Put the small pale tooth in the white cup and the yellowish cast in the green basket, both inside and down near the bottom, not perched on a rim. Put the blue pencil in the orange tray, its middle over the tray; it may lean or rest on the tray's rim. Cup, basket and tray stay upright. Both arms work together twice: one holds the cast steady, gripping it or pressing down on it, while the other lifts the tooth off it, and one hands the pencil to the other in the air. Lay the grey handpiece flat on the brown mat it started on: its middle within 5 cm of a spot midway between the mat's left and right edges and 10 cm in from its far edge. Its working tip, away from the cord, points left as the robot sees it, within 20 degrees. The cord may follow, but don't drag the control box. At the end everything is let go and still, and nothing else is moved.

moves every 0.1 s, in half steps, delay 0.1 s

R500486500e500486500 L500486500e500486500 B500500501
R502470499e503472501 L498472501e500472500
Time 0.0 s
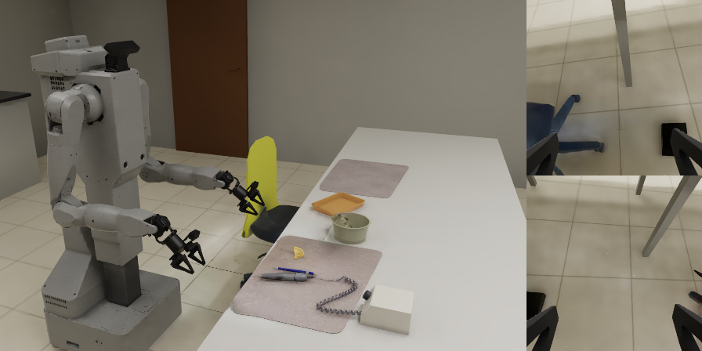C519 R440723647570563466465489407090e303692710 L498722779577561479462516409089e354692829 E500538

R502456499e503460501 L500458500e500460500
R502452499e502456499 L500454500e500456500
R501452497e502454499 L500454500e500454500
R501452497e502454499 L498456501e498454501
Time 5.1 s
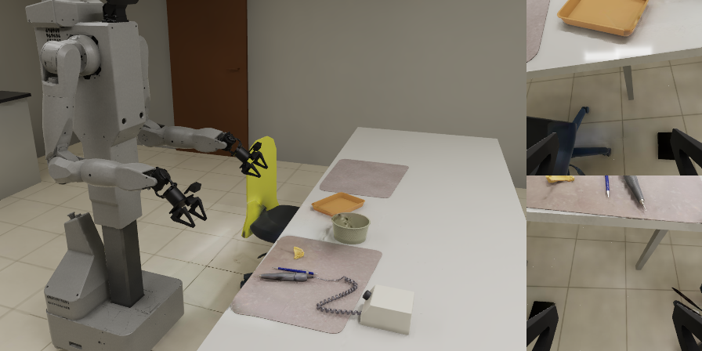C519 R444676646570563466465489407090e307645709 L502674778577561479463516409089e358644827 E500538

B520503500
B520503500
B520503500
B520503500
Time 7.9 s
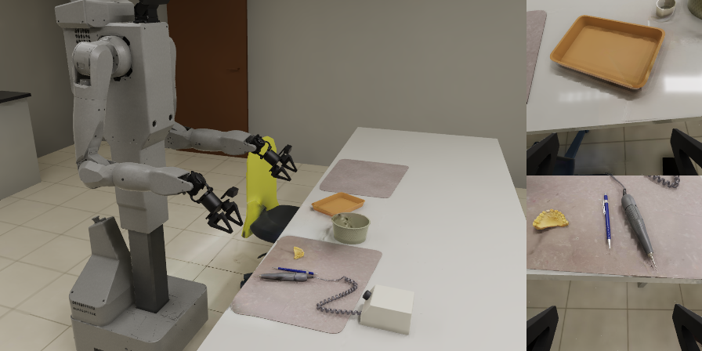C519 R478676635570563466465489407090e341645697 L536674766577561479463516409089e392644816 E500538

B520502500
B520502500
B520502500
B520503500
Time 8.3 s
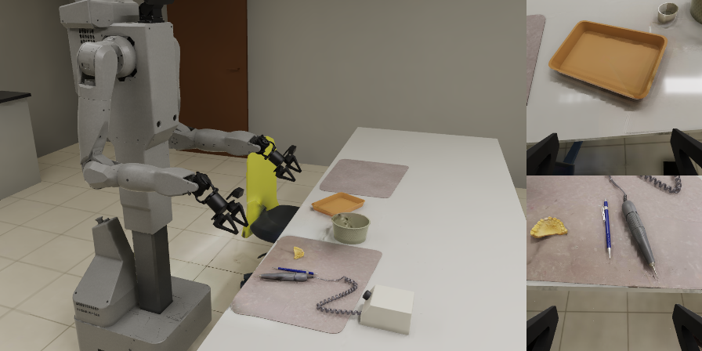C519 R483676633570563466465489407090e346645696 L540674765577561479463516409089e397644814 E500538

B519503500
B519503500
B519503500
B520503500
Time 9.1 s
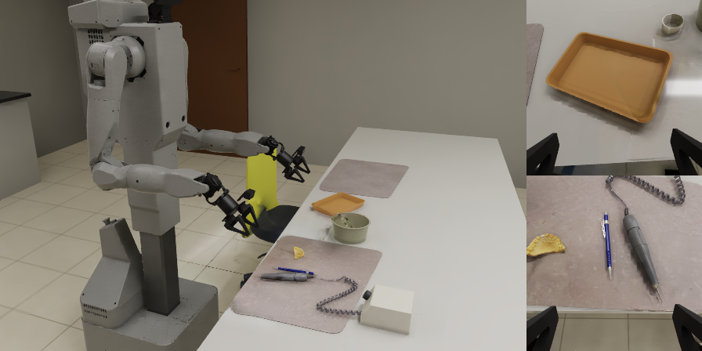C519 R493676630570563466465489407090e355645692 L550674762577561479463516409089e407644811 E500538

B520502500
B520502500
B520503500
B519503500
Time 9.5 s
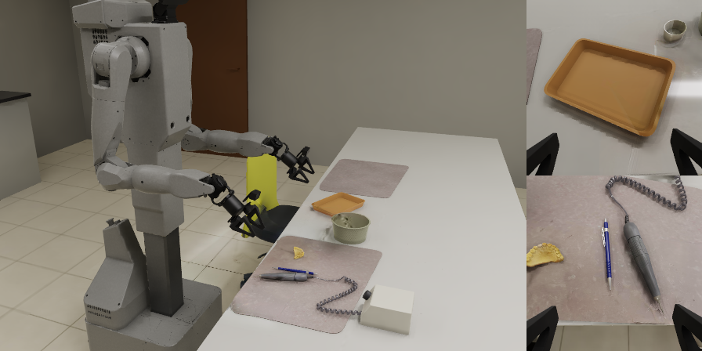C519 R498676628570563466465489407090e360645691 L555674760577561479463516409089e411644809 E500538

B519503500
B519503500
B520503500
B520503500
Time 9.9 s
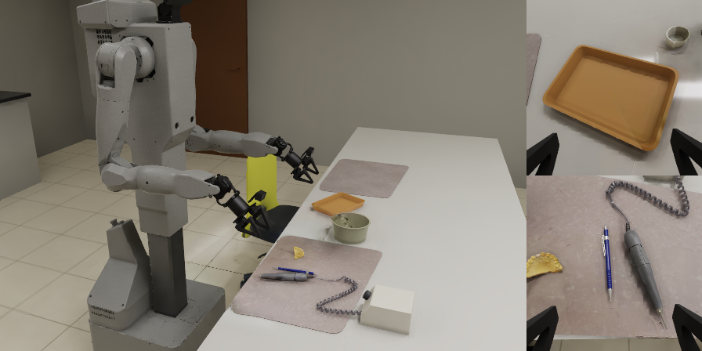C519 R502676626570563466465489407090e365645689 L560674758577561479463516409089e416644808 E500538

B520503500
B520503500
B520502500
B520502500
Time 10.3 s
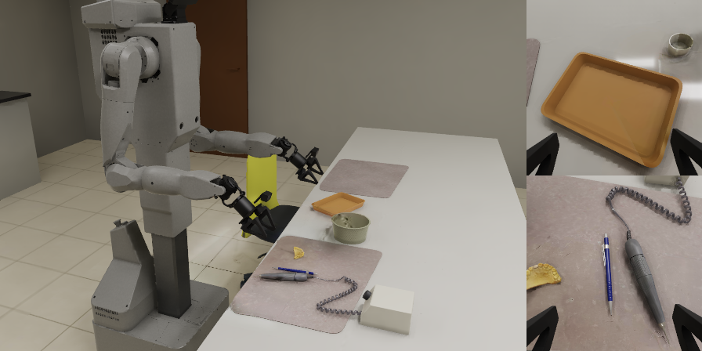C519 R507676625570563466465489407090e370645688 L565674757577561479463516409089e421644806 E500538

R502496499 B520502500
B520503500
R500496500 B519503500
R500496500 B519503500
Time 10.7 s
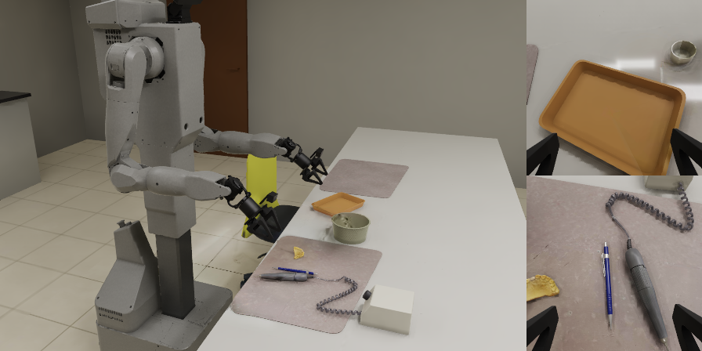C519 R512676623570563466465489407090e375645686 L569674755577561479463516409089e426644804 E500538

B519503500
B520503500
B520503500
R499496498 B520503500
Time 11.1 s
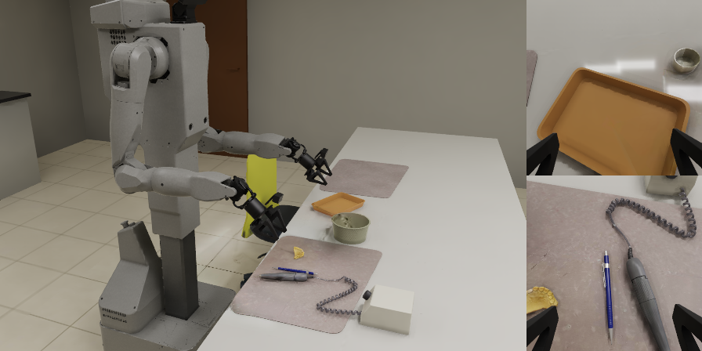C519 R517676622570563466465489407090e379645684 L574674754577561479463516409089e431644803 E500538

B520503500
B520502500
B520502500
B520502500
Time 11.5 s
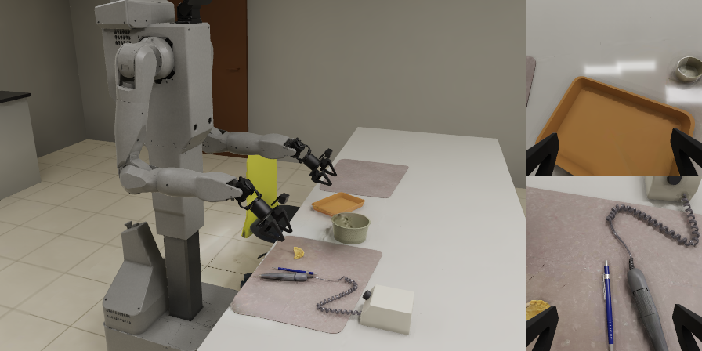C519 R522676620570563466465489407090e384645683 L579674752577561479463516409089e436644801 E500538

B520503500
B520503500
B519503500
B519503500
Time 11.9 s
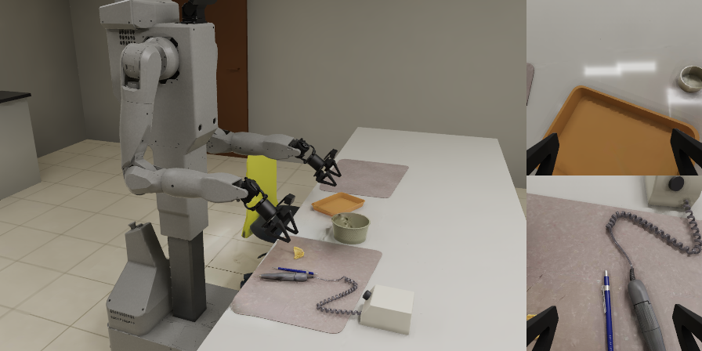C519 R527676618570563466465489407090e389645681 L584674750577561479463516409089e440644800 E500538

B519503500
B515502500
B510502500
B505502500
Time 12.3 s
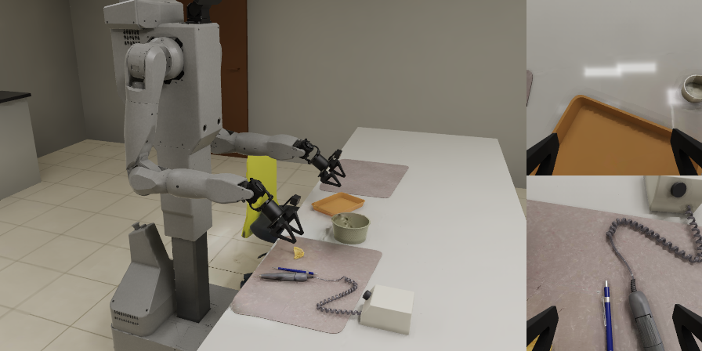C519 R531676617570563466465489407090e393645680 L588674749577561479463516409089e445644798 E500538

hold
hold
hold
R501502508504478498500 L491498484501506502500
R502508516506456500500 L481500465501512502500
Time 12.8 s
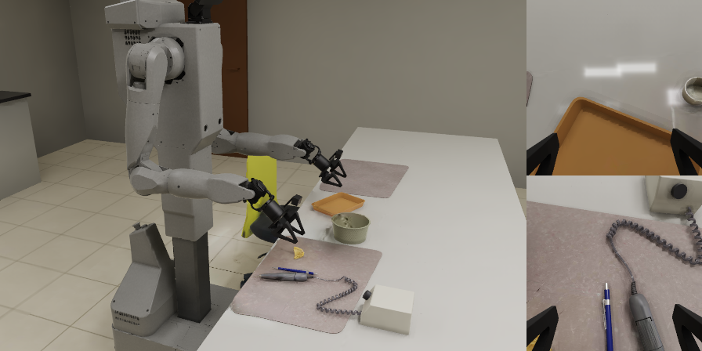C519 R532675618572562469467490406090e394644677 L589674748577561479462516409089e445644798 E500538

R495512504504444500491 L461504425500524504500
R489516494503442501491e462464366 L446508399501534508500
R494514500504440500491e476458367 L436512386504540509495
R497512508506436500500e491454374 L439510389503540507495
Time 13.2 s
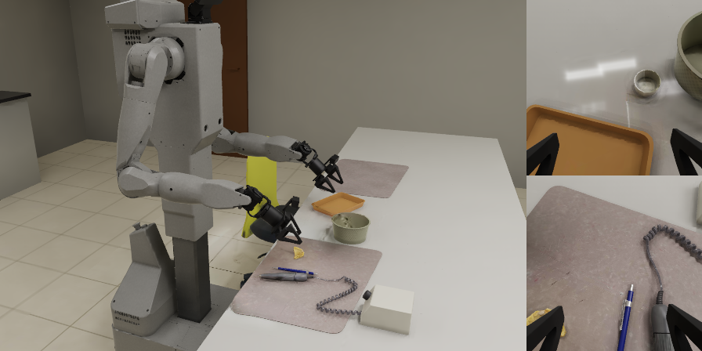C519 R532678622578562497499496400079e388641660 L579677731568564465445514418088e446644801 E500538

R495512504506436498493e507452380 L445504388502540506495
R496510495504438498495e523452393 L447502388502540506500
R497508493504444498492 L445506386503540507500
R501504493504448498495 L447506386503538507500
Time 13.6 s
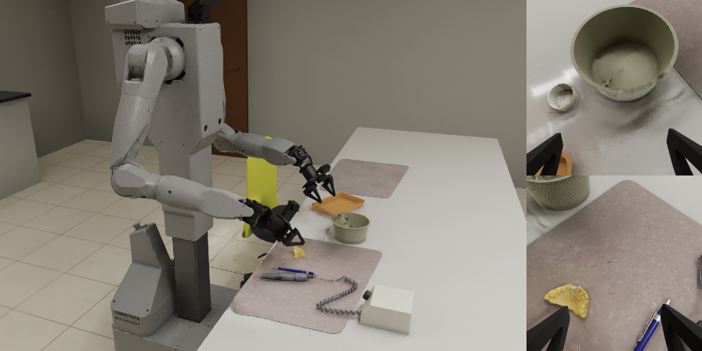C519 R531682627572560535543501410070e390634641 L565679706551568447422510438083e453643802 E500538

R504504500506450498493 L448504385503538507494
R505506502506450498500 L448504383502540506494
R507504501506450498493 L449502382502540506495
R509504501506448498495 L450502384502538506500
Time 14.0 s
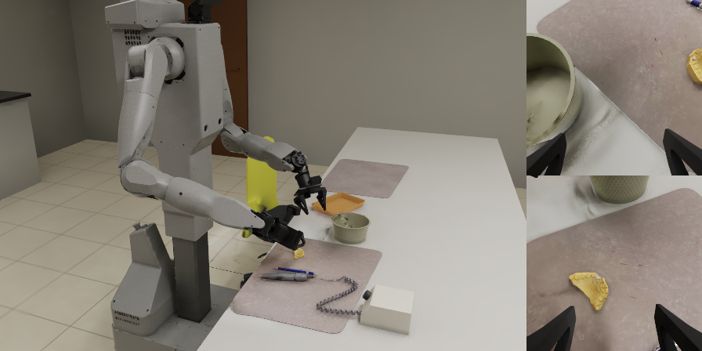C519 R530685630553557563574505433061e402628631 L551683682529572437407505464077e463642797 E500538

R513506499506456498493 L453500385500536506500
R516510507505460496495 L451498380499538507500
R517522521503470497500 L465494410500528504500
R517530525504482498500 L486490441500516500500
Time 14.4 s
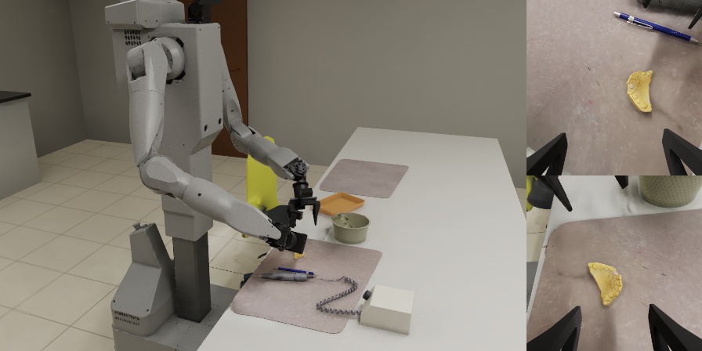C519 R530688630532554578591506459052e418625628 L539686660507574433401500490076e474639787 E500538

R508520518503492501500 L499490472499506498500
R504506509 L502500495
L499502503
R499496498
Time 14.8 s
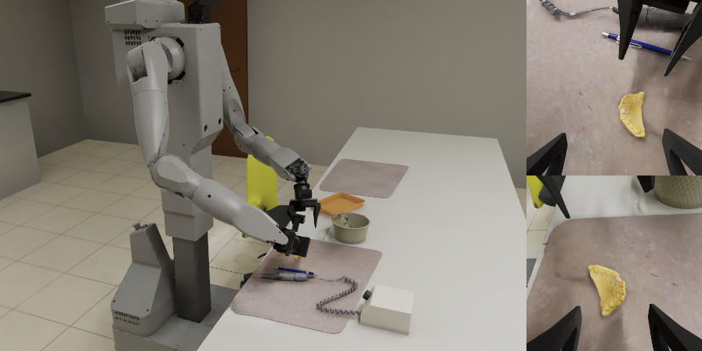C519 R532693634527553581593506465052e425625631 L539684654504573432400500494076e477638782 E500538

hold
hold
R501496497
hold
hold
R500496500
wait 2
R501516513 L494518496
R501534528 L488538492
R502542536 L484550487
R502542547 L477546481499502503500
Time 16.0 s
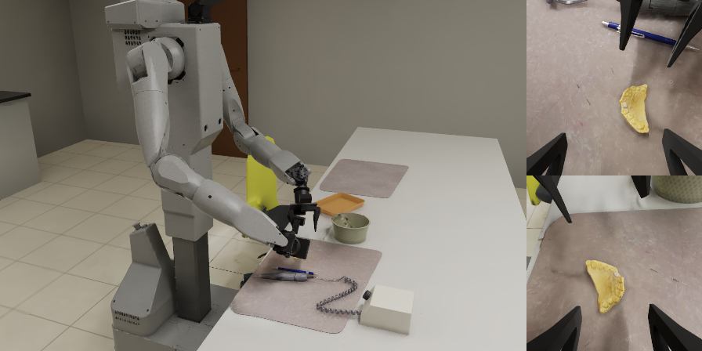C519 R532696635527553580593506465052e426625632 L538690655505574433400501494076e477638781 E500538

R503536540 L486520482
R504530531 L498500490
R505526524 L502490495
R507522521 L502490495
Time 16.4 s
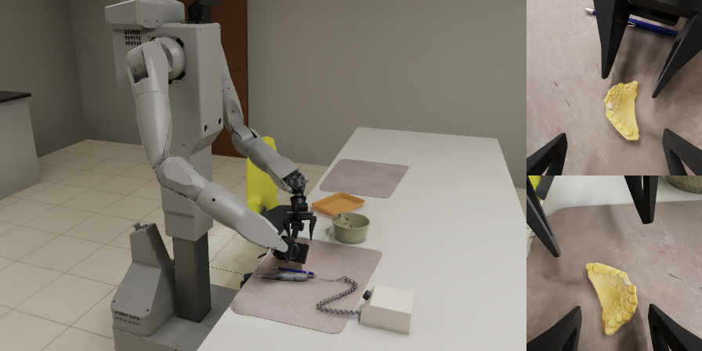C519 R532704641526553581593507465052e428627636 L535696653502574433400499495076e475638779 E500538

R509508516 L504490494
R506500510 L503492497
R504496505 L502494499
R502498504 L502494499
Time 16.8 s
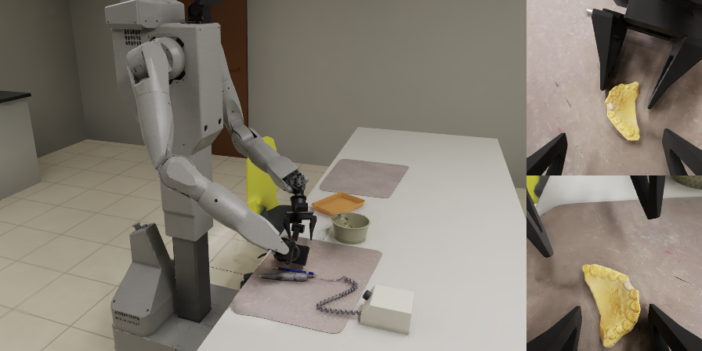C519 R532706643526553581593507465052e430627638 L535696653503574433400499495076e475638779 E500538

R502498504 L500496500
R502498506 L500496500
R502498506
R502498504 L500496500
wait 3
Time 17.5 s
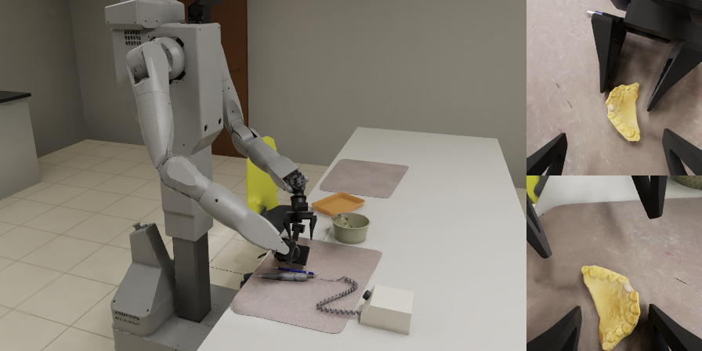C519 R533706643526553581593507465052e430627638 L535696653503574433400499495076e475638779 E500538

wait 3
L501498487498500490495
L502500473494502481495
R500496500500500500495 L497502467493502479492
R500496500500500500495 L490502465494502481492
R500496500500500500492 L495506472497502482492
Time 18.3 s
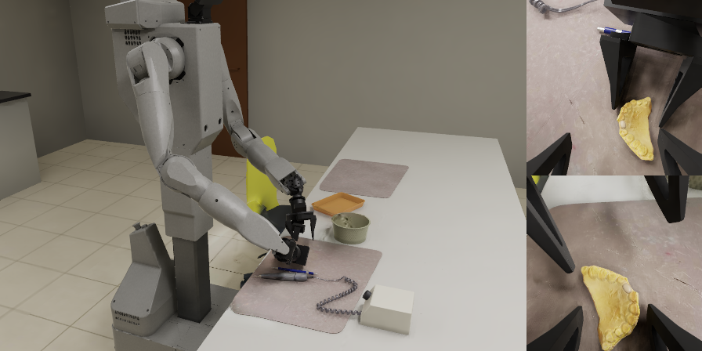C519 R533706643526553581593507465048e430627638 L537695648512570430401513495067e474639777 E500538

R500498500500500500492 L495512478498502484492
R500496500500500500492 L498520486498500490492
R500496500500500500492 L496522491498500496492
R500496500500500500492 L496516495500502500492
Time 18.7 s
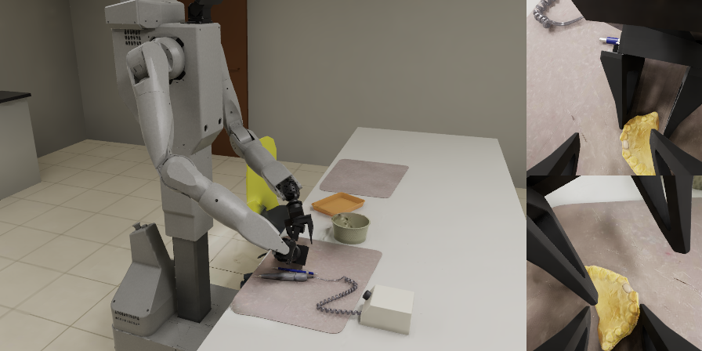C519 R533706643526553581593507465037e430627638 L537698644519567428403522495054e472639775 E500538

R498498501500500500492 L497504499500502500492
R498498501500500500495 L497498499500500500492
R499498498500500500495 L497500499502500499492
R499496498500500500506 L496500500502500499492
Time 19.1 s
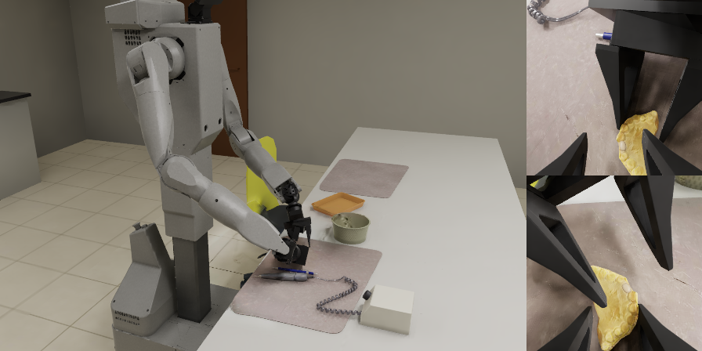C519 R533706643526553581593507465035e430627638 L537700644519567428403522495042e472639774 E500538

R500496500 L497498499500500500492
L497498499500500500492
L499496498500500500492
L500496500500500500493
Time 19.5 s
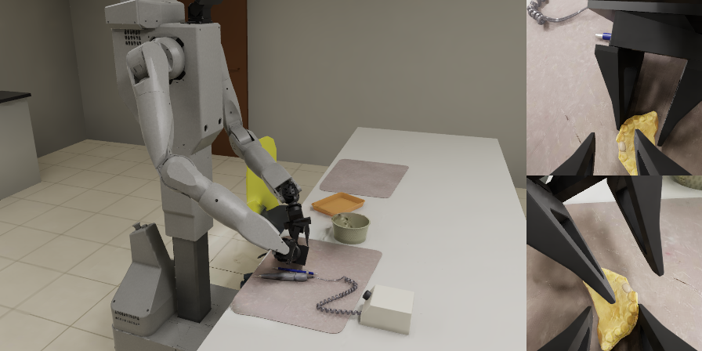C519 R533706643526553581593507465035e430627638 L537700644519567428403522495030e472639774 E500538

hold
hold
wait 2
L496506502500500500495
L493516505500500500495
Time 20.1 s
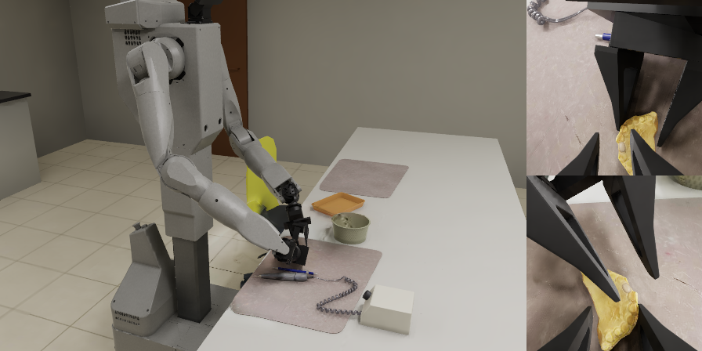C519 R533706643526553581593507465035e430627638 L537700644519567428403522495024e472639774 E500538

L493516503
L493514503
L496508500
L499502498
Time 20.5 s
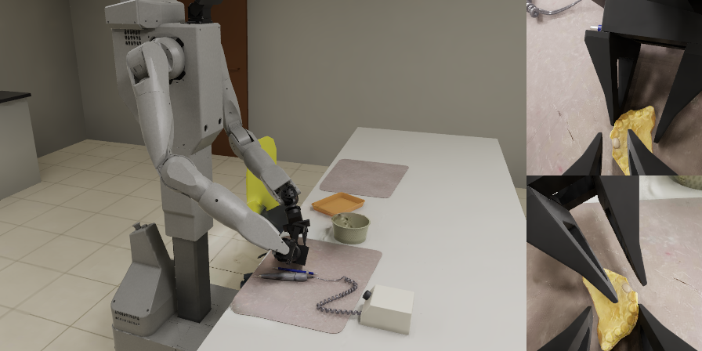C519 R533706643526553581593507465035e430627638 L536703644519567428403522495020e471639774 E500538

hold
hold
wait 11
L500498500500500500495
L500496500500500500495
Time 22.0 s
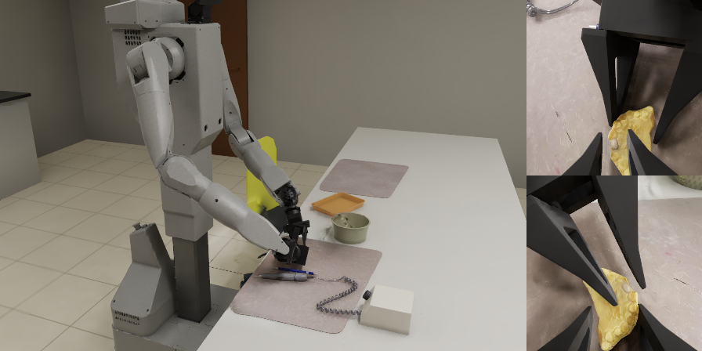C519 R533706643526553581593506465035e430627638 L536703644519567428403522495019e471639773 E500538

L500496500500500500495
L500498500500500500495
L500498500500500500495
L500496500500500500495
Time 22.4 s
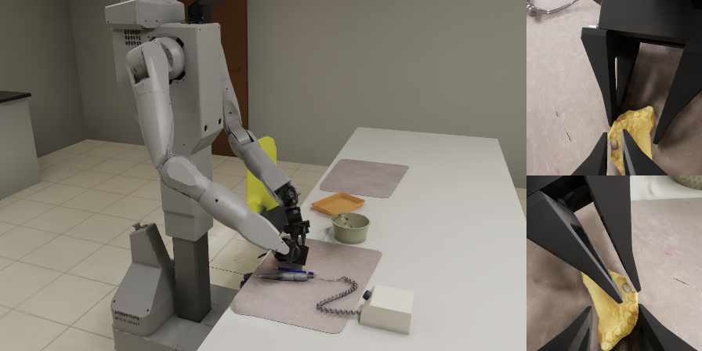C519 R533706643526553581593506465035e430627638 L536703644519567428403522495011e471639773 E500538

L500496500500500500495
L500496500500500500495
L500496500500500500495
L500496500500500500495
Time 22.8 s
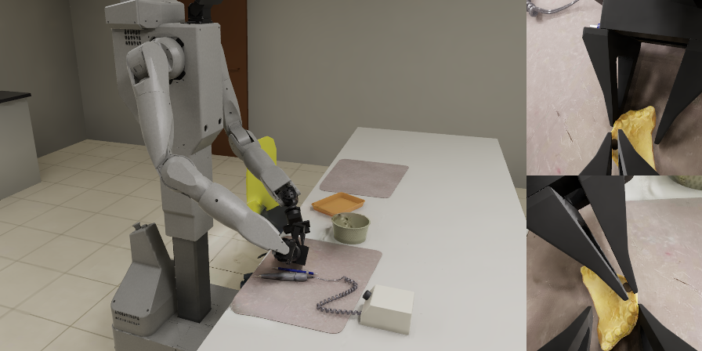C519 R533706643526553581594506465035e430627638 L536703644519567428403523495005e471639773 E500538

L500498500500500500495
L500498500500500500509
hold
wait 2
L499496498
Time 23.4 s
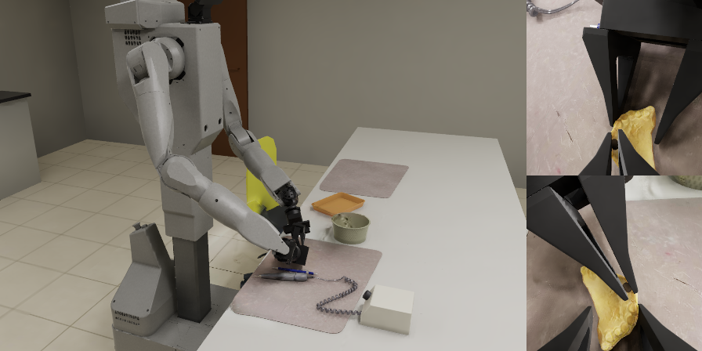C519 R533706643526553581593506465035e430627638 L536703644519567428403523495006e471639774 E500538

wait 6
L500496500
hold
L498482505
L497468510
L499454524
L505450539
L528452562503498503500
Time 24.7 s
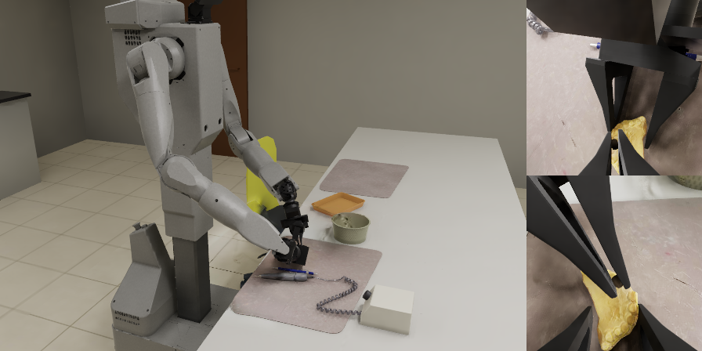C519 R533706643526553581593506465035e430627638 L534695644518565426403523496006e471639777 E500538

L545452572504498505500
R500494500 L571454577504498505500
R500490500 L585456582504498505500
R500476500 L599458583504498505500
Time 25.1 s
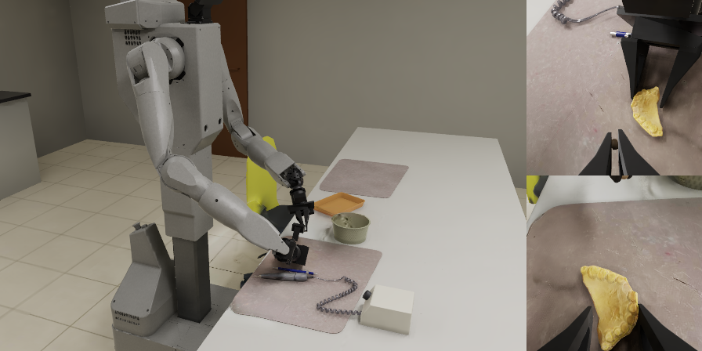C519 R533706643526553581594506465035e430627638 L542687657515567428402518496006e475639787 E500538

R500462500 L602460586502498506500
R510448503496504502500 L597474590502498506500
R518438508493508505500 L593484594505498507500
R539436527488516507500 L590496599506498508500
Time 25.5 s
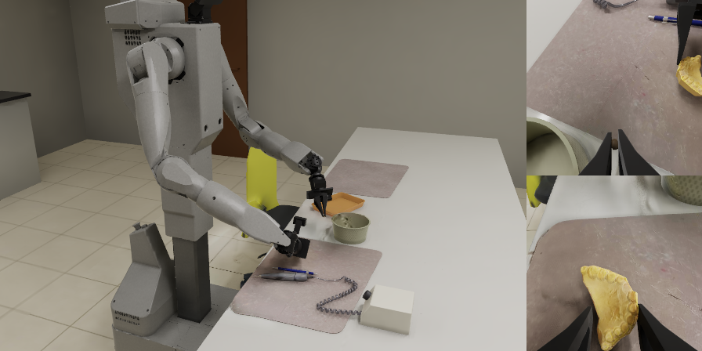C519 R534699645527554580593508464035e426627636 L560680672512568428401513496006e485634795 E500538

R555438540482520509500 L589500602503498507500
R568440556477524512500 L592498603503498507500
R579440567475528512500 L590500604504498509500
R586440577477526514500 L591498601503498507500
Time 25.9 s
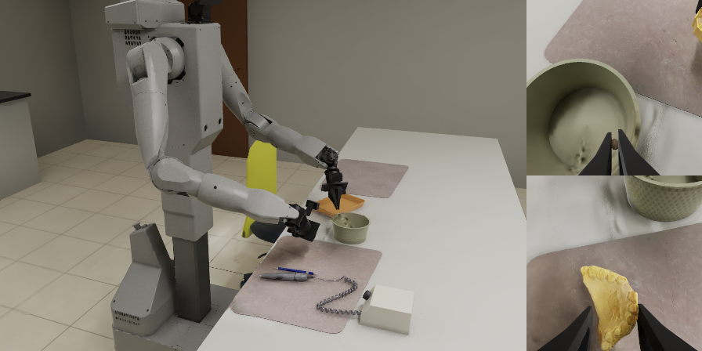C519 R545689651534568565584509446035e424628636 L576681690507570429400506497006e493629802 E500538

R589442580479526513500 L592496598503498507500
R591448575479526511500 L583502591504498505500
R591454573480522510500 L577506581504496505500
R585468571482520509500 L560518566
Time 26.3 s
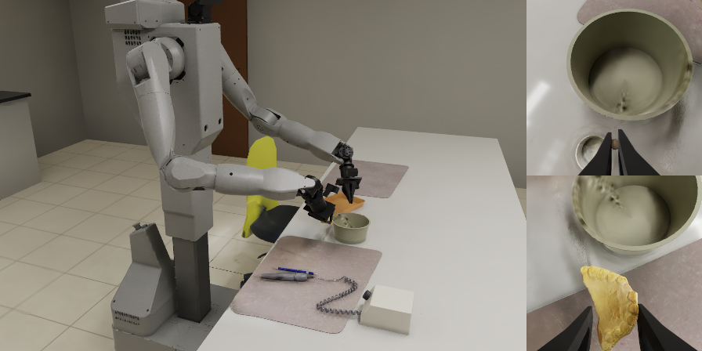C519 R562681665536582545571507430035e434628644 L592682708504572431400501496006e501624805 E500538

R585474569484520509500 L551526555
R579482565486518508500 L527514530
R574486565486516508500 L509500511
R555486551490512506500 L499492498
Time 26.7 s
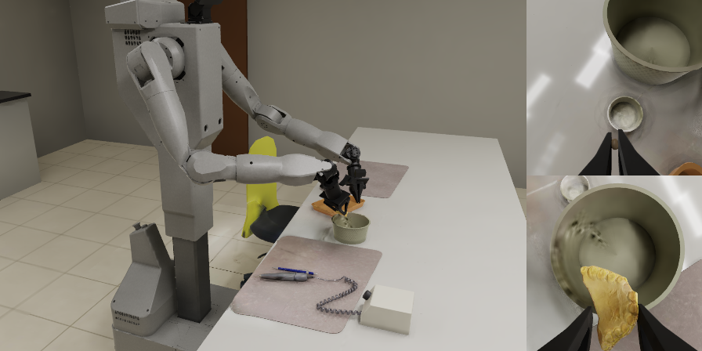C519 R577679676536589529559502420035e449626655 L600687718504573432400500494006e505621804 E500538

R539486536495508504500 L499494498
R517492515e518494529 L500496500
R506498498e504498516 L501496502
L499496503
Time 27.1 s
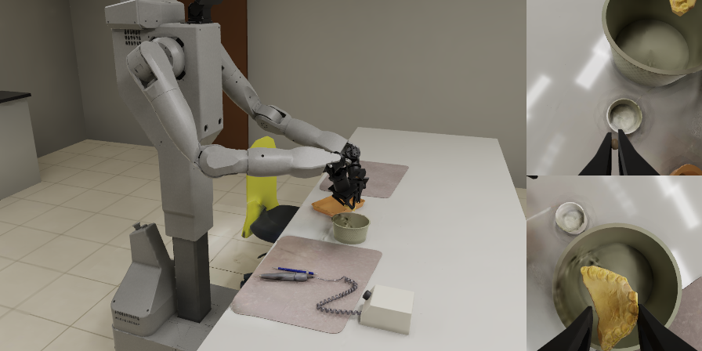C519 R585676682536590523556499417035e457624663 L600687718504573431400500495006e505621804 E500538

R496502502 L501496502
L501496502
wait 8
R514522507 L495516487500500500506
R526548515 L488536475
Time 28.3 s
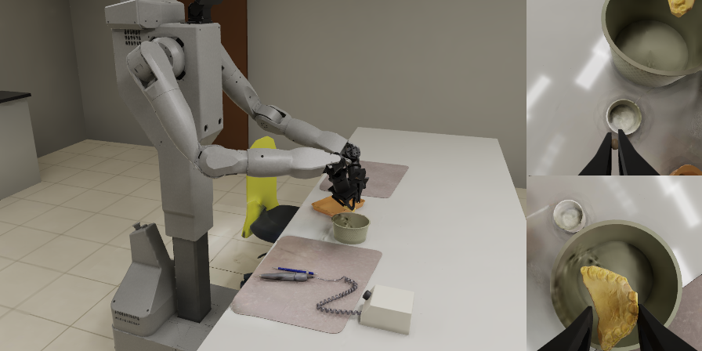C519 R584678682535591523555500417035e457624664 L600687718504572431400500495006e504621804 E500538

R526562522 L484546467
R521558526 L482544462
R515552515 L489538472
R510548504 L498532479
